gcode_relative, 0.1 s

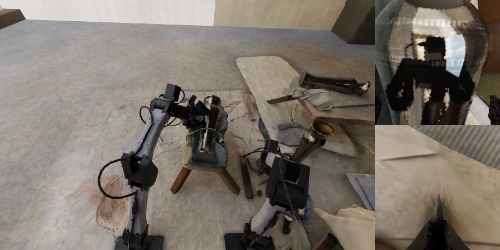R 333 -417 19, 25 -36 -90, -86 -51 -3, 11. L 429 -59 328, 6 -91 -41, -18 -42 89, 93. Camera -115 28 870, 68 -1 -73, -2 -100 0

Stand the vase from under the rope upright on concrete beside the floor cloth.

T1 G91 G1 X0.0 Y0.0 Z0.0 A0.0 B0.0 C0.0 S0.0
T2 G91 G1 X-1.1 Y-1.7 Z-0.9 A0.1 B0.1 C-0.1 S93.6
